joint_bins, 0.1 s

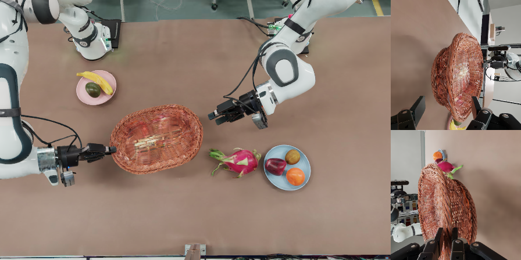R joints 10 39 -14 -86 68 87 -40, 626 -289 216, -26 86 -43, 11 -42 -90, 13. L joints 15 18 -51 -123 -103 152 50, 523 84 247, 24 -87 -42, 11 -41 91, 66. Camera 862 33 1045, -35 -2 -94, 1 100 -2

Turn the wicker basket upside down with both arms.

128 128 128 128 128 128 128 0 128 128 128 128 128 128 128 199
